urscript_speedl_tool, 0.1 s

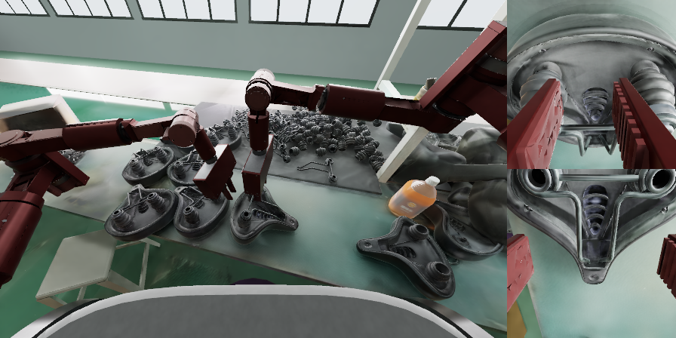R 23 444 336, 5 100 -1, 27 -1 96, 66. L -82 503 362, 27 96 -7, 29 -1 96, 25. Base. Camera 648, 0 72 69, 100 0 0

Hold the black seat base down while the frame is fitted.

halt
